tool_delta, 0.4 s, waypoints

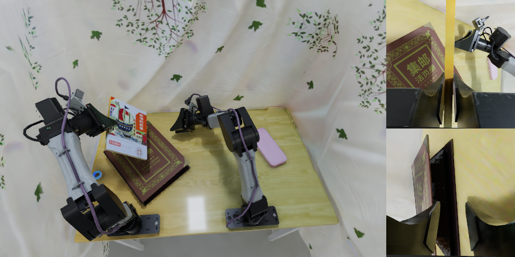R -113 856 581, -90 40 15, 43 86 28, 40. L -317 623 457, 35 52 78, 78 -62 6, 11. Camera 908, -2 83 56, 100 3 0

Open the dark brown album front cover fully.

R495483522516497508500 L500500500500500500489
